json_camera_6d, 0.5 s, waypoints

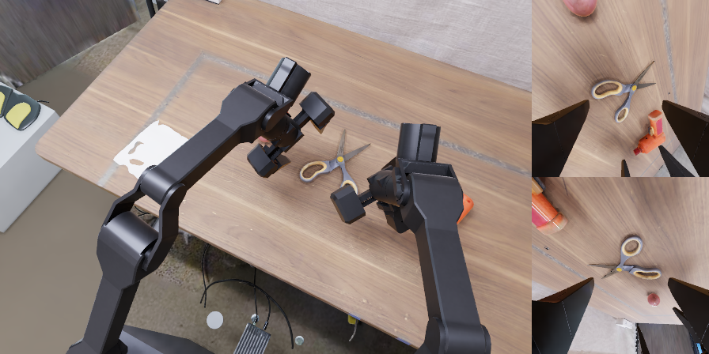R 201 9 728, -13 -7 99, -87 48 -8, 86. L 78 -66 764, 46 18 87, 71 -67 -24, 86. Camera 771, 0 -44 -90
{"right": {"position": [0.201, 0.009, 0.728], "rotation": [0.469, 0.875, 0.120, -0.874, 0.479, -0.082], "gripper": 0.086}, "left": {"position": [0.078, -0.066, 0.764], "rotation": [-0.537, -0.724, 0.433, 0.708, -0.666, -0.236], "gripper": 0.086}}

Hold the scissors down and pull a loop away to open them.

{"done": true}
